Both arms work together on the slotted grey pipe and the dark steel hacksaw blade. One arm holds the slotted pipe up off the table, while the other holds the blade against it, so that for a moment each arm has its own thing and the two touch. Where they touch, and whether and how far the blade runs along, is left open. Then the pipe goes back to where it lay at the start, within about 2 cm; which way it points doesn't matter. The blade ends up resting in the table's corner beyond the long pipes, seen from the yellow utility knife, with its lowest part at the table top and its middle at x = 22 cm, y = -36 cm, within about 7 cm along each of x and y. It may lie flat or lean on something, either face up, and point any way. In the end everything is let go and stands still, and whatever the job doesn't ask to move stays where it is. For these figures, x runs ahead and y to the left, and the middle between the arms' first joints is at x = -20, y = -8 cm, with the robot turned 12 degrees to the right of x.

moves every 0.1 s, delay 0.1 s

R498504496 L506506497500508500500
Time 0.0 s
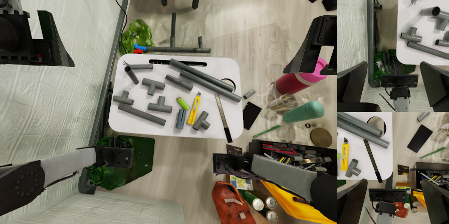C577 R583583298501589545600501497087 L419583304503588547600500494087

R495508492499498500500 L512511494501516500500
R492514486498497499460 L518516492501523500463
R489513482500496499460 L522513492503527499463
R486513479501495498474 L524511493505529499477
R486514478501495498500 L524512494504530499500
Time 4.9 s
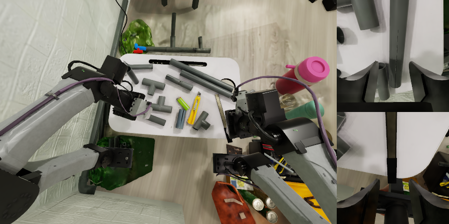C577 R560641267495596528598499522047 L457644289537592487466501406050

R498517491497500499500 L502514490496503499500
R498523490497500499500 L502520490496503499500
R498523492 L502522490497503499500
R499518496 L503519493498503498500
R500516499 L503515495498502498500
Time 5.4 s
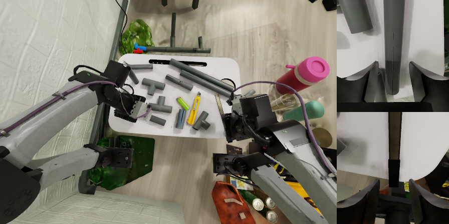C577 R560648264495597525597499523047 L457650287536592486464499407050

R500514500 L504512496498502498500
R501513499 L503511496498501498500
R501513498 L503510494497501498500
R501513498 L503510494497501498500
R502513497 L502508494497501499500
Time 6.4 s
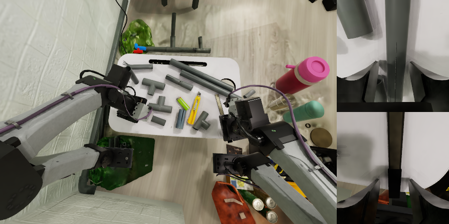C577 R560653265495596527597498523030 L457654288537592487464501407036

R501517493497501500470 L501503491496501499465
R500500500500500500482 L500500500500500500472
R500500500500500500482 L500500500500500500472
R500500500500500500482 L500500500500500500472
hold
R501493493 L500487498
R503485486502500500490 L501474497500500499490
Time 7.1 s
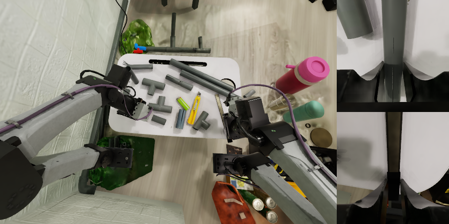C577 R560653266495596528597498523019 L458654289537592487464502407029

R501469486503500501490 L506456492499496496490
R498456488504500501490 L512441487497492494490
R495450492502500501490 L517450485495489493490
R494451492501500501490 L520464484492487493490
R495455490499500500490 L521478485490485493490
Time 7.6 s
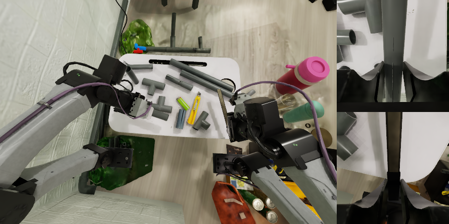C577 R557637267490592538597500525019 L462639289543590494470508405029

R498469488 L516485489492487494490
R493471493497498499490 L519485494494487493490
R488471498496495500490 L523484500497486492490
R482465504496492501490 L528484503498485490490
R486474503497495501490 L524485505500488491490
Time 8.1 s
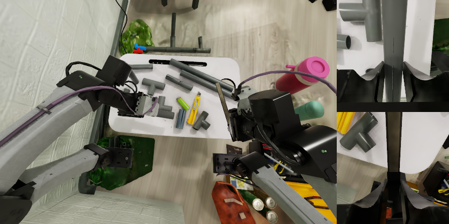C577 R552624268487591538595501531019 L466638286546588493485501401029

R483477503497492502490 L524486506500487490490
R478479504496489503490 L526488506500486490490
R472473510498486505490 L529490506499485489490
R468473514498484505490 L530493506499484489490
R467476515498483505490 L529497507499484489490
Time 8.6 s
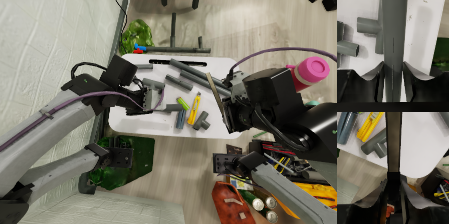C577 R543616275480592535591504541019 L474636288553585501500501400029

R465475516499482505490 L529498508499483489490
R475481509499486505490 L522496508500487491490
R474487510500486505490 L522494512501486492490
R473492512500486505490 L521494514502486493490
R469492516501486506490 L522495514503486493490
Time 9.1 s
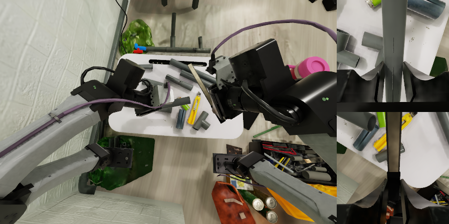C577 R533611282472591530584507554019 L482636290560580509515500401029

R470492517501487506490 L519497513502488494490
R478497510502490505490 L515493512502490495490
R484501505501492504490 L513490511502492495490
R488505500501494504490 L511488510502494496490
R491509499499495503490 L511487510503495496490
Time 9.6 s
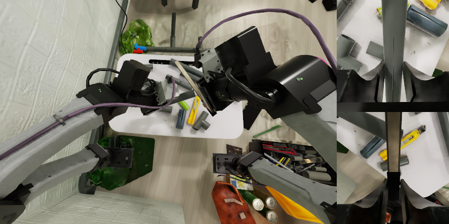C577 R527611287467590529578509561019 L486635291561578515525499403029

R492512497498495502490 L511485511503496496490
R493511497498495501490 L512483512504496496490
R495505497499497501490 L511485511504498496490
R497500497500498501490 L510488509503499496490
R498498497 L508490508502499497490
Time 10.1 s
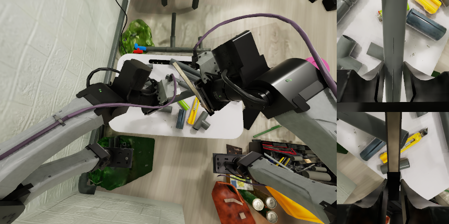C577 R526614287466590528578510562019 L487634291561577516527499404029

R498498497 L508490508502499497490
R498498497 L508490508502499497490
R498498497 L508489508503499497490
R498498497 L508489509503499496490
R498498497 L507491507502499497490
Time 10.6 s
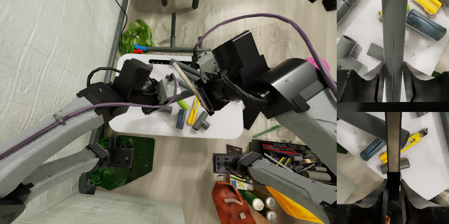C577 R526614287466590528578510562019 L487634292562577516527499404029

R499498497 L507492506502500497490
R499498497 L507492506502500497490
R499498498 L506492506502500497490
R499498498 L506492506502499497490
R499498498 L506492506502500497490
R500498498 L506492506502500497490
R500498498 L506492506502500497490
R500498498 L506492506502500497490
R500498498 L506492506502500497490
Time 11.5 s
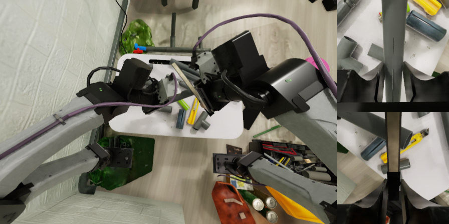C577 R526614287466590527577510563019 L487634292562577516527499404029

R500498498 L506493505502500497490
R500498498 L505495504
R500498498 L503498502
R500498498 L502499501
R500499499 L502498500
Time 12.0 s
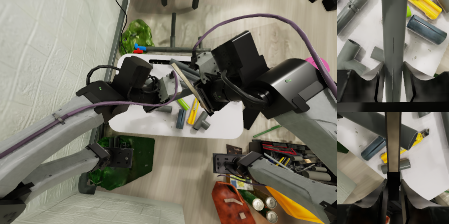C577 R526614287465590527577510563019 L488632293563576518527500404029

R501499499 L502498500
L502499500
L502499500
L502499500
L502499500
L502499500
L502499500
hold
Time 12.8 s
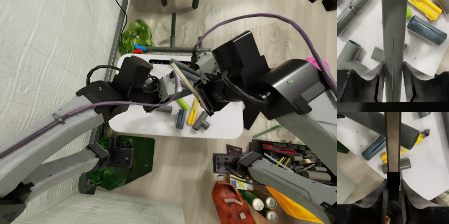C577 R526613287465589528576510564019 L488632294563575518527500404029

hold
hold
R501510500 L500494499
R501519500 L500489499
R500520500 L500489499
R498515503 L498492497
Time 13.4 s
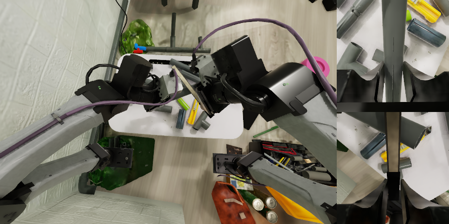C577 R526617285465590526576511564020 L489631294563575518527500404029

R500510503 L500491499
R502509502 L501491501
R504508501 L502491501
R504507500 L502491501
R505507498 L502492501
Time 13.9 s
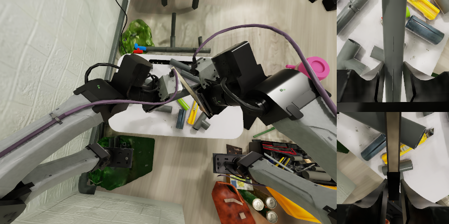C577 R526617285463589527576512564020 L488631293562576517528499404029

R506507497 L502492501
R507506495 L502493501
R508505494 L502494501
R513502508499499497490 L496500499501503503490
R519499523498496497490 L490506496500506506490
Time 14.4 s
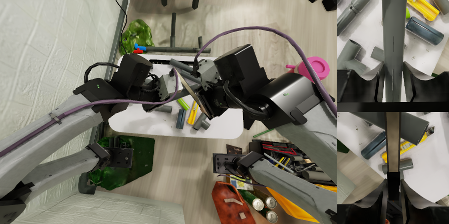C577 R527617284462588528575512565020 L488630293563576517527499404029

R518498525498495497490 L489508496500506507490
R518499532498493496490 L485510493499508508490
R517501531498490496490 L481510491499509509490
R519501536499488496490 L477512490498510510490
R516501529499490497490 L480510491498509509490
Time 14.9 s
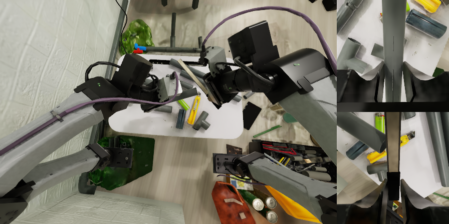C577 R535616297464590526572509569020 L485632293559580513520502402029

R517504527499489497490 L478510490497510509490
R518506529498488497490 L477509489497511508490
R522509535498487497490 L473509487497512509490
R517509528498490497490 L477508487497510508490
R517512526497488497490 L477507486497511507490
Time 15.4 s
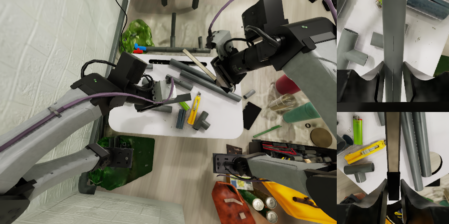C577 R543617310465591524564505576020 L479634292554584508511502401029

R518512526497487497490 L475506485497512506490
R522515534497487497490 L471506485497513507490
R519515525497490497490 L476505485497511506490
R519517523496489496490 L475504483497512506490
R519518523496488496490 L474504482497513505490
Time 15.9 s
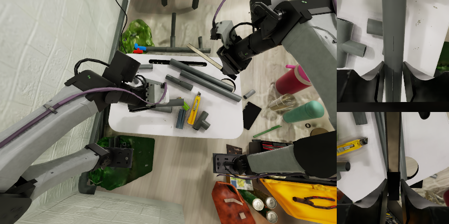C577 R549620321466592519554502584020 L473636291551586503500503400029

R523520531496487495490 L470504481497514505490
R521521522496491496490 L475503481496512504490
R521523520495490496490 L475505479496513504490
R522524520495489495490 L474506477496514505490
R526525529496488494490 L470508477495515505490
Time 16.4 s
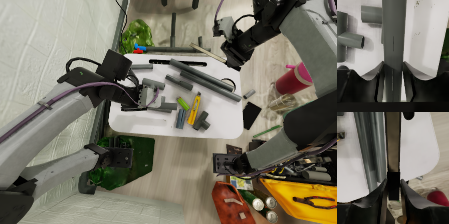C577 R556624333468593517543499590020 L466637292548588499489504401029

R523525519495491494490 L475508476495512505490
R522531515495491494490 L478516475494511504490
R522535514495491493490 L481525473493510504490
R524540520496490493490 L479532473492509505490
R521535515495493494490 L484525477493507504490
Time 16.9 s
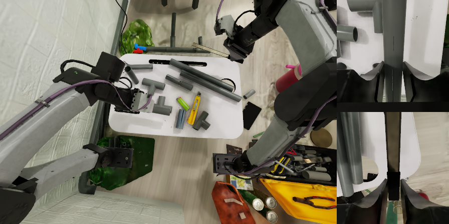C577 R562632343470594514531496595020 L460641289545589493479503402029

R515541505495496495490 L489525482494505503490
R508543498496498496490 L491525484495504502490
R504546495496499497490 L491528484494503502490
R503543496497500497490 L492525483494502502490
R504535502499500497490 L493521485494502502490
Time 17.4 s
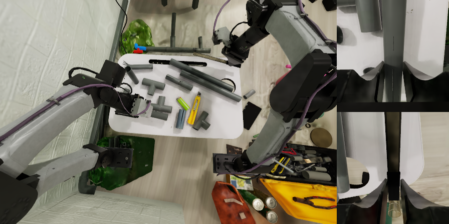C577 R564645343472596508528500596020 L459649288544590491476502403029

R504531503500500497490 L494518485495502502490
R505529502499501497490 L493517484494502502490
R505529499498501497490 L493516482494502502490
R505527499497501497490 L492514482494502502490
R504521499497501497490 L493511483494501502490
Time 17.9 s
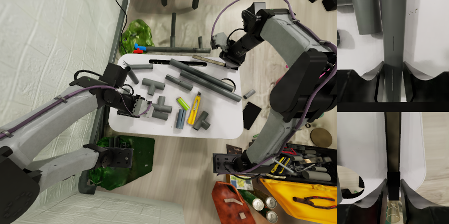C577 R565650344472595511528497596020 L459652289544589492476503403029

R503515499497501498490 L493508484495501502490
R502513498497501498490 L494506485495501502490
R501511498497501498490 L494505485495501502490
R501511498497501498490 L493505484495501502490
R501511498497501498490 L493505484495501502490
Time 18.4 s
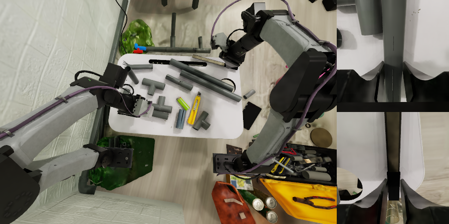C577 R565650345472595512528496596020 L459652290544589493476505403029

R501511498497501498490 L493505483494501502490
R501511498497501498490 L493505483494501502490
R501511498497501498490 L493505483494501502490
R501511498497501498490 L493505483494501502490
R501509498 L493505483494501502490
R501506499 L493505483494501502490
R501505499 L494504484495501502490
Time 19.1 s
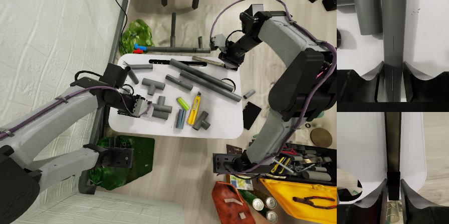C577 R565651344474596511528497596020 L459652289544589492476503403029

R501505499 L495502488496501502490
R500505499 L498500493
R500505499 L499499497
R500505499 L499499498
R500505499 L499499498
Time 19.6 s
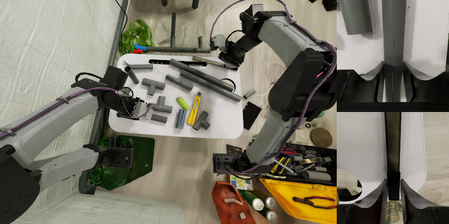C577 R565651344474596511528497596020 L458653287543590489475500403029

R500505499 L499499498
R500505499 L499499498
R500504500 L499499498
L499499498
hold
hold
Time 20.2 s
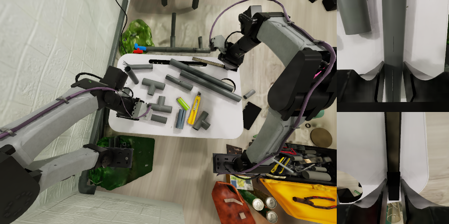C577 R565653344474596510528498596020 L457653286542590488475499403029

hold
hold
R501493501500500500527 L500499500501500500523
R500487501500500500527 L500500500500500500523
R500473499500500500523 L499486500500500500520
R500462494 L498472500
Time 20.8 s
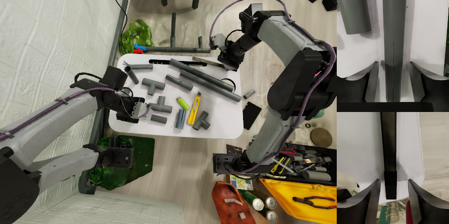C577 R565650346474596512529496596045 L457653286542590488475499403051

R500448487 L494452503
R501435482497500500500 L490438507
R501428474497500500500 L479437505
R501424467497500500500 L471442500497501501500
R501441467496500501500 L477464495495502501500
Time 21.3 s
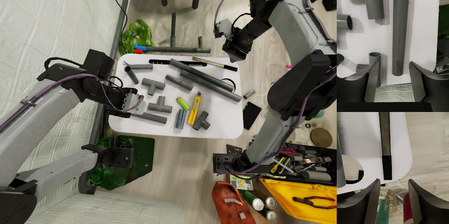C577 R565633346474596512529496596045 L452631290544590493477504403051

R501457472 L488482491495503501500
R501473478 L497496490495503501500
R501481482 L500498495497502500500
R501481486 L501498499
R501481489 L501498501
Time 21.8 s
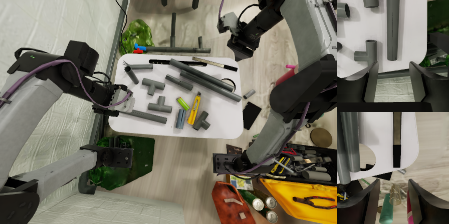C577 R565627342474596508529499596045 L449627288543590489476500403051

R501481490 L501498502
R501481490 L501498502
R501481490 L502498502
R501481491 L502498502
R501481491 L502498502
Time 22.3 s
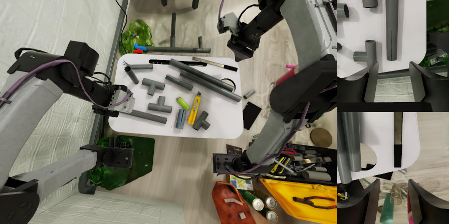C577 R565627341474596508529500596045 L449627288543590489475500403051

R501481491 L501498502
R501481491 L501498502
R501481491 L502498502
R501481491 L502498502
R501481491 L502498502
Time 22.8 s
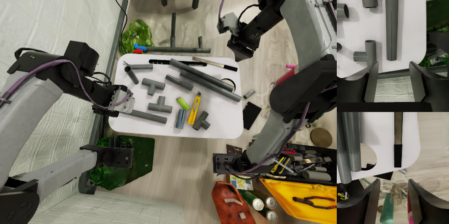C577 R565627341474596508529500596045 L449627287543590489475500403051

R500500500500500500500 L500500500
hold
hold
hold
hold
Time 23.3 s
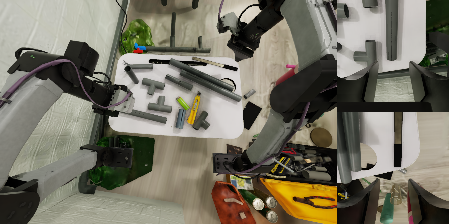C577 R565627341474596508529500596045 L449627288543590489475500403051

done
